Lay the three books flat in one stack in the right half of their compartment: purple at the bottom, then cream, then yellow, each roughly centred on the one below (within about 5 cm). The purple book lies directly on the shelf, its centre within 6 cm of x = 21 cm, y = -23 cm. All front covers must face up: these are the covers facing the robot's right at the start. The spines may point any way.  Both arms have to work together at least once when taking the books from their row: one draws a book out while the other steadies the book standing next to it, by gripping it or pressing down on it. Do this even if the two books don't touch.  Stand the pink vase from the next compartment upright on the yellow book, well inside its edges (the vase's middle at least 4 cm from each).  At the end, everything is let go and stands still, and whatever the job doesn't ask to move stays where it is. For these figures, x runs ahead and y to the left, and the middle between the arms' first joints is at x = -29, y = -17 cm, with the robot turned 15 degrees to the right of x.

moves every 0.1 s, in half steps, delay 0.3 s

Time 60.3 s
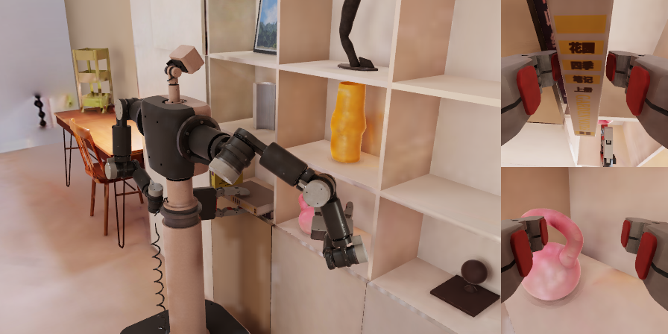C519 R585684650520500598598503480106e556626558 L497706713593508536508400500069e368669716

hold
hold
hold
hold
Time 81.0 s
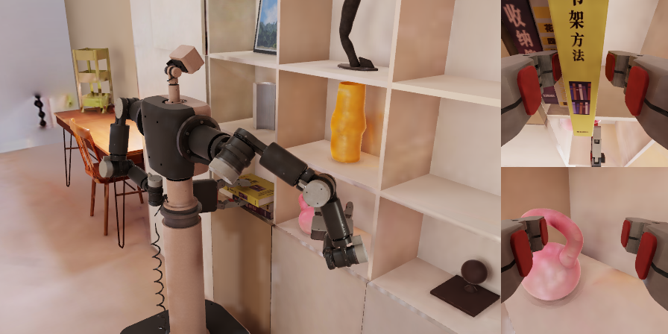C519 R585684650520500598598503480106e556626558 L499696713594505535505400499068e362668714

hold
hold
hold
hold
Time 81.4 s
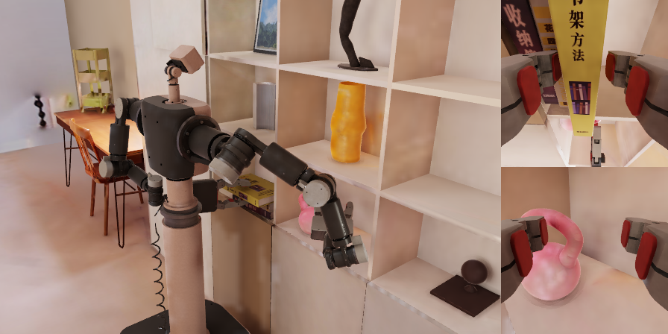C519 R585684650520500598598503480106e556626558 L499696713594505535505400499068e362668714

hold
hold
hold
hold
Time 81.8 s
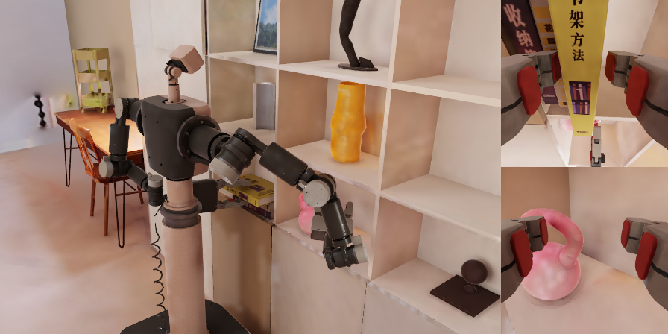C519 R585684650520500598598503480106e556626558 L499695713594505535505400499067e362668714

hold
hold
hold
hold
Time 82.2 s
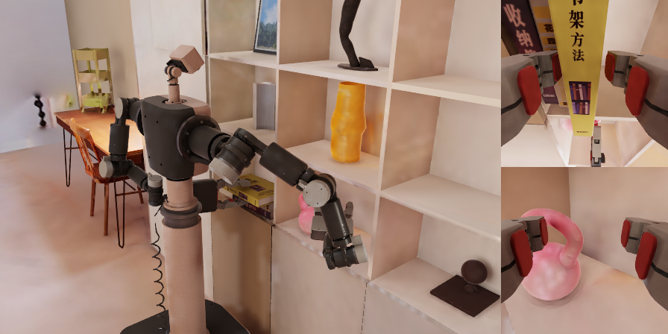C519 R585684650520500598598503480106e556626558 L499695713594505535505400499066e362668714

L477500491
L454500482
L434502475
L425502470
